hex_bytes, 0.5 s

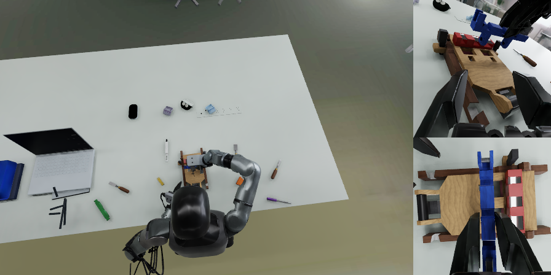R -52 989 247, -48 88 -3, -8 -1 100, 15. L -110 1018 156, 41 7 91, 86 -36 -36, 48. Camera 1083, 0 93 38, 100 0 0

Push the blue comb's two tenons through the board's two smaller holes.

7F07EE8B48387FB7D9FFF7FD7FB802800800800646
